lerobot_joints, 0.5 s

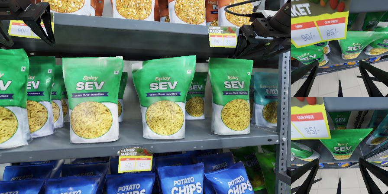R joints -15 31 49 -52 -12 -7, 207 -319 272, 84 -1 -54, -2 -100 -1, 98. L joints 2 30 51 -55 10 7, 198 278 277, 83 -14 -54, -17 -98 -1, 97. Camera -150 64 156, 99 -16 -3, -16 -99 0
{"right_j1.pos": -15.2, "right_j2.pos": 30.7, "right_j3.pos": 49.3, "right_j4.pos": -52.0, "right_j5.pos": -12.1, "right_j6.pos": -7.1, "right_grip.pos": 100, "left_j1.pos": 1.9, "left_j2.pos": 30.3, "left_j3.pos": 51.1, "left_j4.pos": -54.6, "left_j5.pos": 9.9, "left_j6.pos": 7.0, "left_grip.pos": 99}

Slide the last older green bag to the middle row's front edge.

{"right_j1.pos": -14.3, "right_j2.pos": 31.3, "right_j3.pos": 50.8, "right_j4.pos": -53.7, "right_j5.pos": -10.1, "right_j6.pos": -6.6, "right_grip.pos": 100, "left_j1.pos": 1.9, "left_j2.pos": 30.3, "left_j3.pos": 51.1, "left_j4.pos": -54.6, "left_j5.pos": 9.9, "left_j6.pos": 7.0, "left_grip.pos": 100}
